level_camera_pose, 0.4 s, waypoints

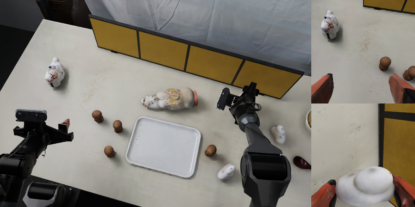R 352 926 451, 38 78 50, 30 -61 73, 72. L -310 757 299, 7 65 76, 99 2 -10, 69. Camera 985, 0 90 43, 100 0 0
R588731363538578550530439573072 L422689325507565576599502490069

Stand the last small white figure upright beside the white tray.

R581731366506568573560439552069 L422689325507565576599502490070
